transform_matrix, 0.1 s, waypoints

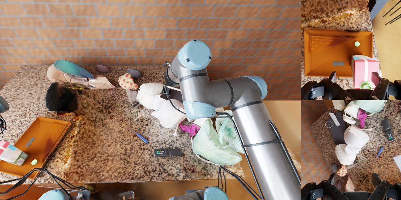R 407 -134 527, 52 12 -85, -81 37 -45, 87. L 301 740 241, 1 0 -100, -98 22 -1, 87. Camera -75 -48 998, 64 -2 -77, -2 -100 2
right matrix: -0.262 -0.813 0.519 0.407 -0.921 0.371 0.116 -0.134 -0.287 -0.448 -0.847 0.527; gripper: 0.087
left matrix: -0.217 -0.976 0.005 0.301 -0.976 0.217 -0.001 0.740 -0.001 -0.005 -1.000 0.241; gripper: 0.087

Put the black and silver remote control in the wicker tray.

right matrix: -0.262 -0.817 0.513 0.407 -0.919 0.373 0.124 -0.135 -0.293 -0.439 -0.849 0.527
left matrix: -0.234 -0.972 -0.001 0.390 -0.972 0.234 -0.006 0.679 0.006 0.000 -1.000 0.221
